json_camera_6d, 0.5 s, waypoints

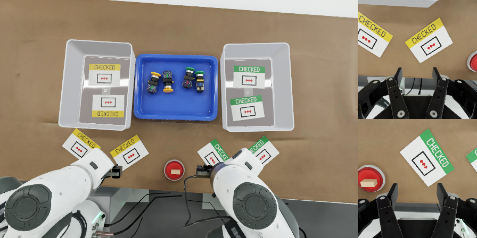R 120 163 655, -1 7 100, 100 4 0, 63. L -240 163 654, 0 6 100, 100 1 0, 62. Camera 805, 0 -6 -100
{"right": {"position": [0.120, 0.163, 0.655], "rotation": [0.036, -0.997, 0.067, 0.999, 0.037, 0.003], "gripper": 0.063}, "left": {"position": [-0.240, 0.163, 0.654], "rotation": [0.014, -0.998, 0.065, 1.000, 0.014, -0.002], "gripper": 0.062}}

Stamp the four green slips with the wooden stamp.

{"done": true}
